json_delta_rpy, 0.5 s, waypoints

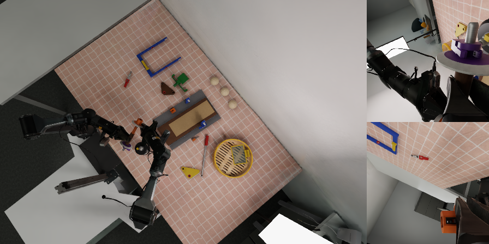R 280 65 229, -1 80 -59, -88 -29 -38, 7. L 181 64 210, 37 -91 -17, 29 29 -91, 20. Camera 341 -178 1400, 9 11 -99, 78 -63 0

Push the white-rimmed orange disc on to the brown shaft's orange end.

{"right": {"position": {"x": -14.3, "y": -4.9, "z": -8.0}, "rotation": {"roll": -0.2, "pitch": 0.1, "yaw": 0.0}, "grip": 0.00}, "left": {"position": {"x": 0.2, "y": 0.2, "z": -0.1}, "rotation": {"roll": -0.7, "pitch": 0.0, "yaw": 0.4}, "grip": 0.00}}
